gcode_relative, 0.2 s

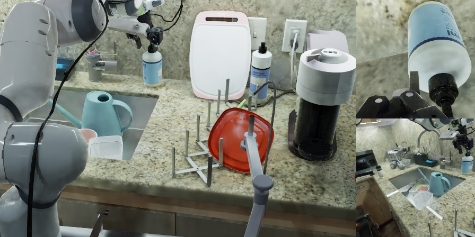R 847 -109 310, 32 -12 -94, 36 93 0, 60. Camera -642 -347 965, 84 8 -53, 9 -100 0

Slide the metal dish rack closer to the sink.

G91 G1 X-26.1 Y-5.2 Z4.7 A0.7 B0.5 C-2.5 S59.6
